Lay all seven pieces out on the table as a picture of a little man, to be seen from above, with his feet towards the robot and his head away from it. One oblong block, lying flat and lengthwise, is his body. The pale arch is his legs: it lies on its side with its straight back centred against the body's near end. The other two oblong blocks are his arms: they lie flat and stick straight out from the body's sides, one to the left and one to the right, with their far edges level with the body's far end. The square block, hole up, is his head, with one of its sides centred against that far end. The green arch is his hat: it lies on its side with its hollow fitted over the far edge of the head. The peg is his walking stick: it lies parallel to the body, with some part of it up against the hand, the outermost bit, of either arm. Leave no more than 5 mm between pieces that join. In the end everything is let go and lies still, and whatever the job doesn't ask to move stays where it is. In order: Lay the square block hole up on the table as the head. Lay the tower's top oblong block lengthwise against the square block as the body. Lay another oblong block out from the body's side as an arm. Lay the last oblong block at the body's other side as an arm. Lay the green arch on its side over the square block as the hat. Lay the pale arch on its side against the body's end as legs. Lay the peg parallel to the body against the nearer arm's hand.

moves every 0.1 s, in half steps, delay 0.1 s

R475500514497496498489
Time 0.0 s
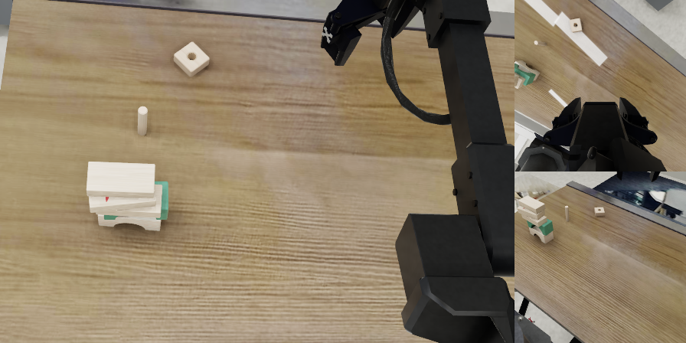C565 R542635341499600501418500442056

R450498531494492498489
R420524545494488498494
R401552554494490498500
R397578553494490498500
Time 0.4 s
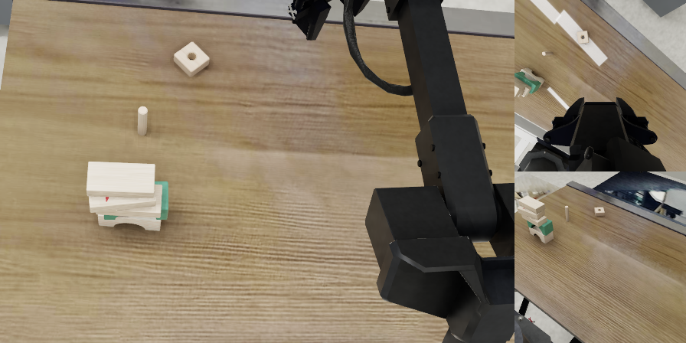C565 R527639350500600499423500437046

R399592553496488499500
R415600545497490500500
R430604538498494499500
R452600525
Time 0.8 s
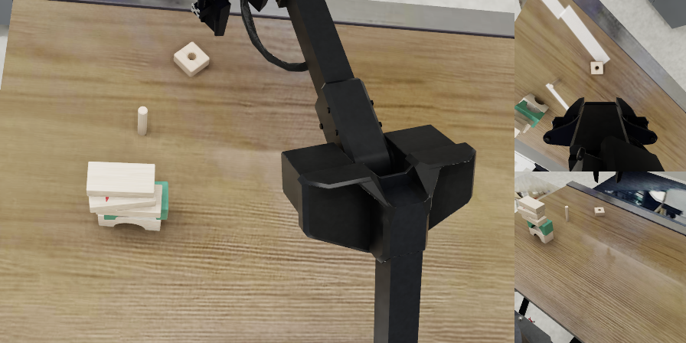C565 R513655358502600497427499432046

R471598513497498500500
R485574507
R495554506502502501500
R498528506
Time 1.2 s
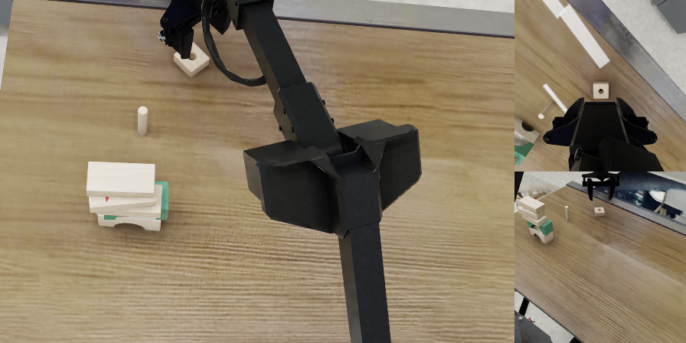C565 R509668361501600500428501430046

R499510502
R500504503
R500504503
R500504503
R502504501
R499504502
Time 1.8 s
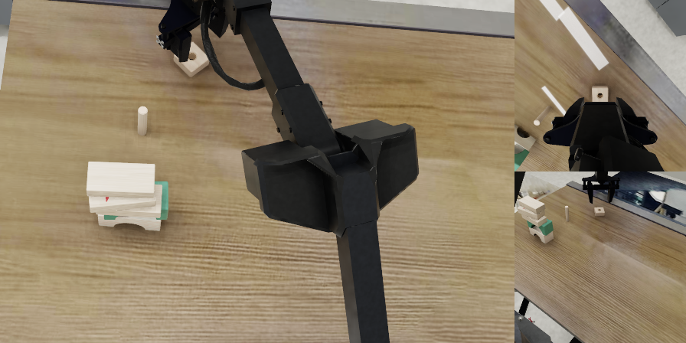C565 R508670361501600499428500430046

hold
hold
hold
hold
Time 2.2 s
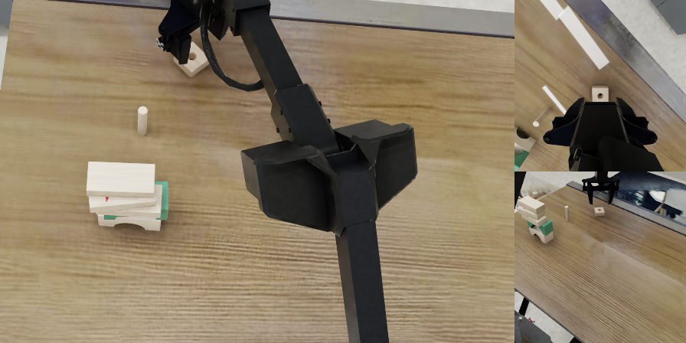C565 R509670361501600499428500431046

R500526500
R498550499498500499500
R498548499
R498538499498500499500
R497516500
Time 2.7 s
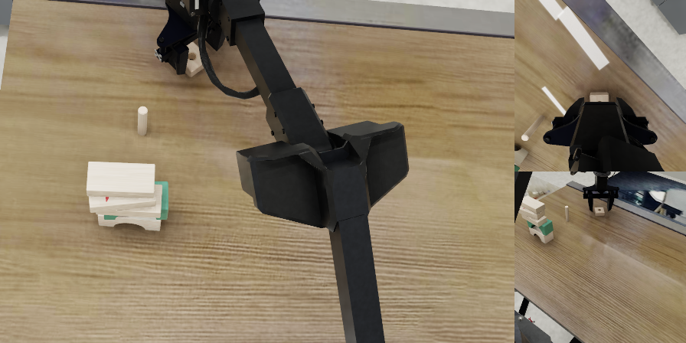C565 R508678362501600500427500431046

hold
hold
hold
R500502497500498500474
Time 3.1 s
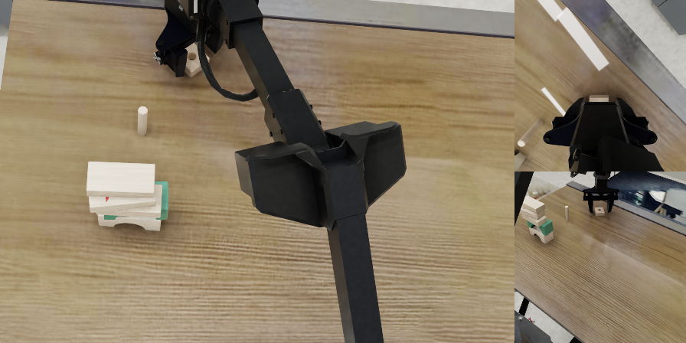C565 R508678362501600500427501431046

R500500497500498500474
R498500499500500500486
R499498502502500501493
R498498499500498500493
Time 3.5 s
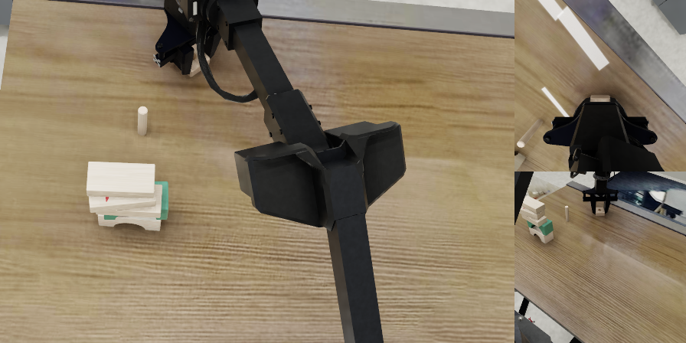C565 R508679361501600499427500431028

R499498502500498500493
R508464503504504501490
R518430506506508502490
R527428487506518502490
R532434469508528503490
R545454446506536502504
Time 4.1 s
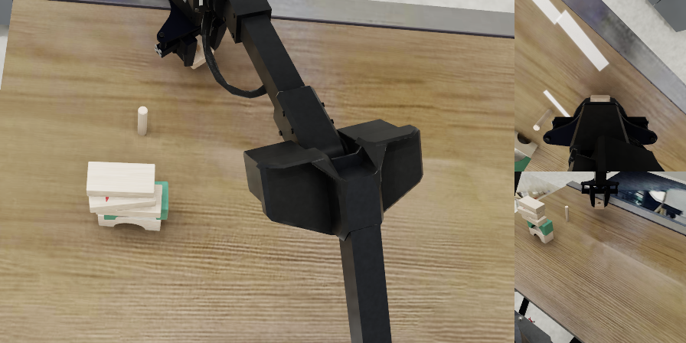C565 R510670357501600501421501438027

R555466431503542502500
R563480417499542502490
R564490416502544501490
R558508421500544500490
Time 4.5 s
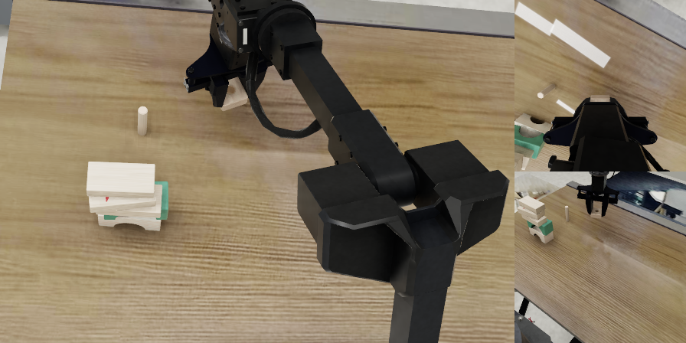C565 R520668341501600501406501465028

R550520428499544502490
R535532452497534500490
R524538470497522500490
R513522489499510502490
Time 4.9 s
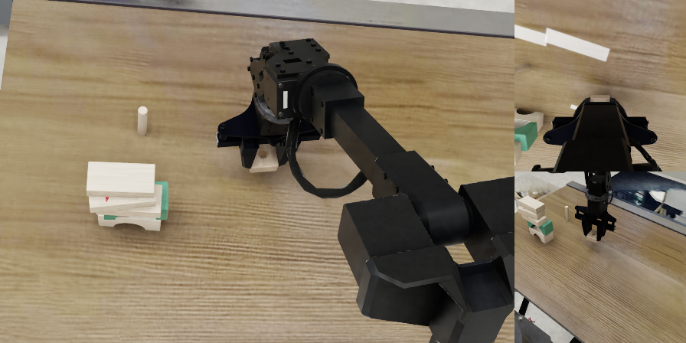C565 R527674330501600500401501487028

R508508496497506500490
R506500502
R506500502
R504498501
